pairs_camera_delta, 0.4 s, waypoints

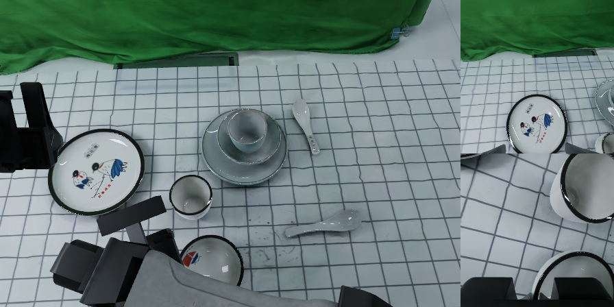R -80 215 602, 10 8 99, 93 -37 -6, 9. L -273 -14 495, 1 -37 93, 100 0 -1, 74. Camera 676, 0 -45 -89

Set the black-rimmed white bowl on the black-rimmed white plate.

R: position x=+0 y=-1 z=-1 rotation rx=+0.0 ry=+0.0 rz=+0.1 grip=+22 | L: rotation rx=-0.1 ry=+0.0 rz=+0.0
